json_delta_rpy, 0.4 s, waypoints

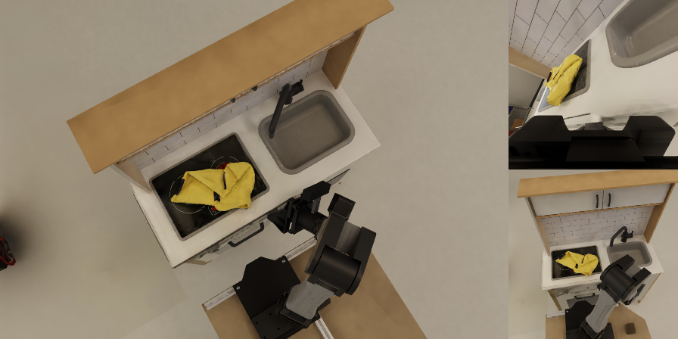R 230 -96 -39, 80 39 -46, 0 -76 -65, 34. Camera 131 33 1182, 20 -12 -97, -51 -86 0

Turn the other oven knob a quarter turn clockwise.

{"arm": {"position": {"x": 0.1, "y": -1.4, "z": -0.5}, "rotation": {"roll": 6.9, "pitch": -0.6, "yaw": -0.4}, "grip": 0.79}}
